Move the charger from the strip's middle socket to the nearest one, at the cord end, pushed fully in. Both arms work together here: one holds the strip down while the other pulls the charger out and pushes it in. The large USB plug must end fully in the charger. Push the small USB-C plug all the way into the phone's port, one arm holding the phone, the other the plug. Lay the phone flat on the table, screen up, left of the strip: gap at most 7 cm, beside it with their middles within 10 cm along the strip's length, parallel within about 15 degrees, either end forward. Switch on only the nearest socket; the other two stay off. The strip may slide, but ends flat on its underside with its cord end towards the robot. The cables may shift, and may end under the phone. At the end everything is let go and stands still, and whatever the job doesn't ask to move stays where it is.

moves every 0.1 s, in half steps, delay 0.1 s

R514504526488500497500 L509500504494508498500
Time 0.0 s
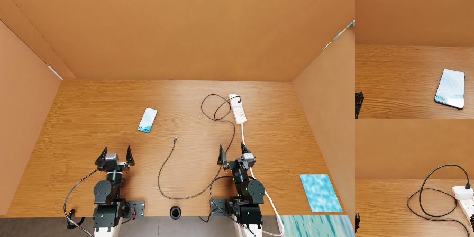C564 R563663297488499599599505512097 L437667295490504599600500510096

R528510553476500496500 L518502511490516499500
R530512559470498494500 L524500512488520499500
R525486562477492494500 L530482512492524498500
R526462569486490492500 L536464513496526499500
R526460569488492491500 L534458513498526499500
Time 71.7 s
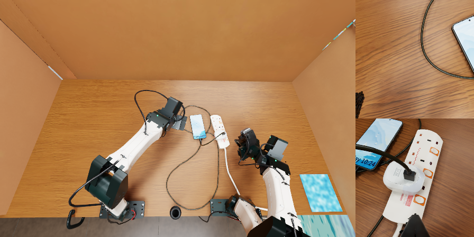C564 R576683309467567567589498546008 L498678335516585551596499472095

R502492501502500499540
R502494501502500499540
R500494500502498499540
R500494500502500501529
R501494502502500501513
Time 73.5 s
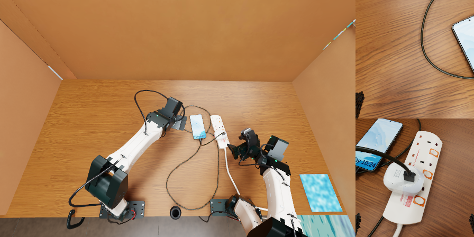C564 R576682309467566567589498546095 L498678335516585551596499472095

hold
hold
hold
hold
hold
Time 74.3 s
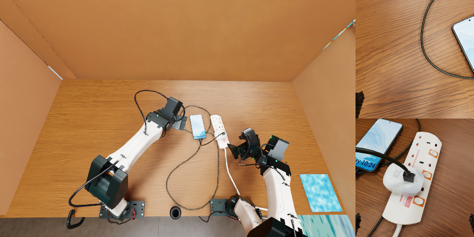C564 R576682309467566567589497546095 L498678335516585551596499472095

done
